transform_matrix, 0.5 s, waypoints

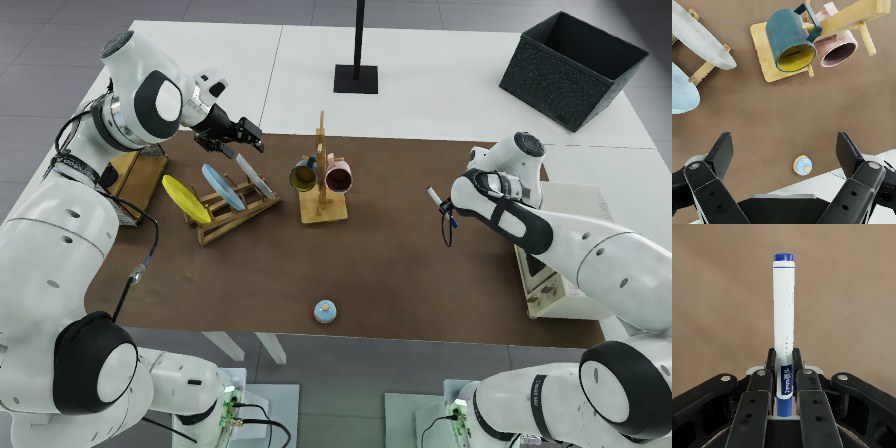R 491 -275 179, 18 22 -96, 60 -80 -7, 14. L 495 259 381, 18 -40 -90, -10 -92 38, 88. Camera -99 23 1020, 53 2 -85, 4 -100 1
right matrix: 0.777 0.602 0.184 0.491 0.565 -0.796 0.217 -0.275 0.277 -0.065 -0.959 0.179; gripper: 0.014
left matrix: 0.979 -0.102 0.176 0.495 -0.024 -0.918 -0.397 0.259 0.202 0.384 -0.901 0.381; gripper: 0.088

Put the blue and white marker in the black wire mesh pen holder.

right matrix: 0.654 0.727 0.208 0.469 0.639 -0.678 0.363 -0.200 0.405 -0.105 -0.908 0.228; gripper: 0.000
left matrix: 0.962 -0.120 0.246 0.463 0.030 -0.848 -0.530 0.207 0.272 0.517 -0.812 0.400
